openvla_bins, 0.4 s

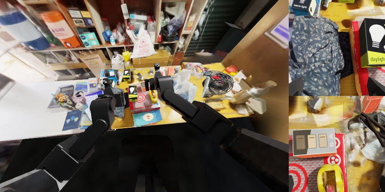R 71 -79 526, -8 -12 99, 99 -14 6, 99. L -167 9 465, -8 -18 98, 99 -11 6, 73. Base. Camera 602, 0 -50 -86

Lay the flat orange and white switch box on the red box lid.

133 127 119 136 127 131 255 128 128 128 128 128 128 190 128 128 128
